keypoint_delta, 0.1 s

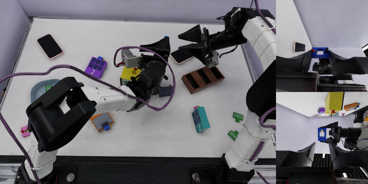R 175 482 432, -86 51 8, -10 -1 -100, 54. L 108 504 437, 8 2 100, 3 -100 1, 62. Camera 698, 3 90 44, 100 -3 0

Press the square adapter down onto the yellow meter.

R500500500500500495500500504 L502496500496538499500456501
